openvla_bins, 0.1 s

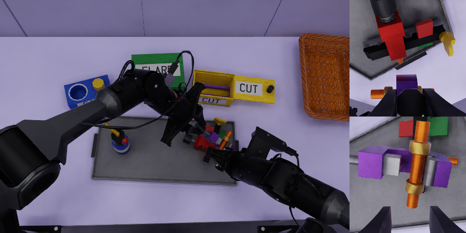R 118 104 752, -34 -6 94, 84 44 33, 33. L 57 25 763, 52 45 73, 52 -84 15, 22. Camera 855, 4 -39 -92

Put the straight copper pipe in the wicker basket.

128 128 128 128 128 128 86 128 128 128 128 128 128 0
